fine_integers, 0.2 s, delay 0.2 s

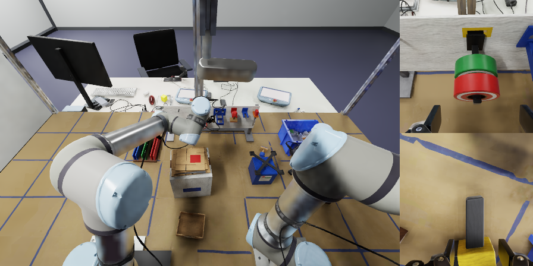R 467 -578 89, 7 -14 -99, 94 33 2, 55. L 645 -14 252, 58 0 -81, 0 -100 1, 87. Camera -70 -12 926, 68 1 -73, 0 -100 0
46682,-57779,8937,17325,24444,-1116,5516,64515,-1395,25154,29869,98,9557,8715

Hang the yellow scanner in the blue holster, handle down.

46698,-57070,2827,17389,24538,-1193,5531,64512,-1384,25150,29872,98,9551,8755
